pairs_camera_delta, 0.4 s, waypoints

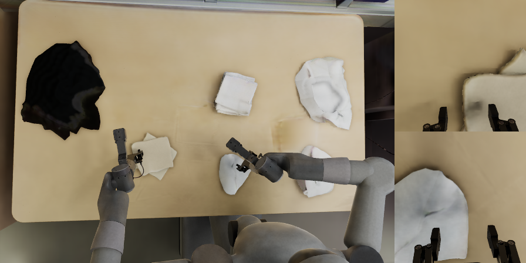R 196 122 1369, -22 -4 98, 60 -79 10, 55. L -266 93 1334, -8 -26 96, 97 -24 1, 48. Camera 1403, 11 -3 -99

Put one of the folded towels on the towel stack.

R: position x=+0 y=+0 z=+0 rotation rx=+0.0 ry=+0.1 rz=-0.1 grip=+1 | L: position x=-2 y=-2 z=+21 rotation rx=+0.0 ry=+0.0 rz=+0.5 grip=+1
